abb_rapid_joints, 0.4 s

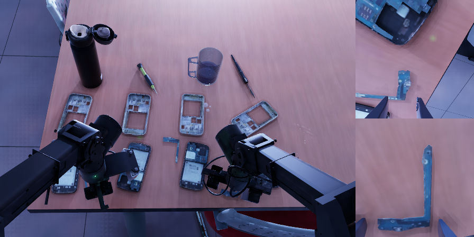R joints 18 99 59 -48 0 42, 275 -215 12, -1 0 -100, -41 -91 1, 63. L joints -32 110 84 -63 -2 45, 304 120 49, -2 1 -100, -97 -24 1, 27. Camera 1 4 868, 51 -10 -86, -10 -99 6
T_ROB_R: MoveAbsJ [17.7,99.2,58.9,-48.4,0.2,42.0], vmax, fine, tool0;
T_ROB_R: g_MoveTo 62.9;
T_ROB_L: MoveAbsJ [-32.2,110.4,83.9,-62.9,-1.8,44.8], vmax, fine, tool0;
T_ROB_L: g_MoveTo 27.0;

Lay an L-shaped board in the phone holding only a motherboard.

T_ROB_R: MoveAbsJ [17.8,99.5,57.7,-46.5,0.4,42.2], vmax, fine, tool0;
T_ROB_R: g_MoveTo 21.3;
T_ROB_L: g_MoveTo 27.5;
